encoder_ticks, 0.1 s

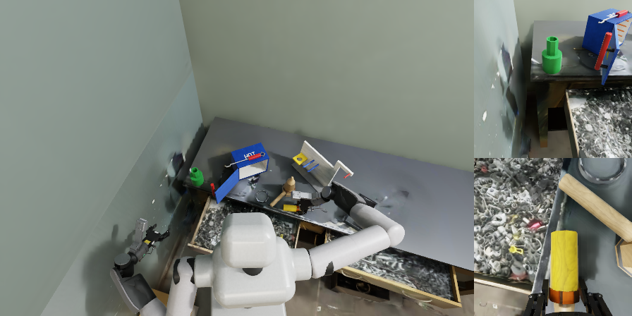R joints 91 75 -127 -92 38 2 46, 359 -299 20, 8 46 -88, 99 -17 0, 39. L joints 45 16 -58 -120 -13 26 -70, 257 415 132, 74 -33 -58, -39 -92 3, 70. Camera -161 42 1340, 56 -2 -83, -6 -100 -2
3081,2898,607,999,2479,2074,2569,39,2557,2229,1390,684,1897,2349,1254,70

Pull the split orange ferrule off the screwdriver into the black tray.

3081,2902,607,996,2476,2081,2568,0,2557,2229,1390,684,1897,2349,1254,70
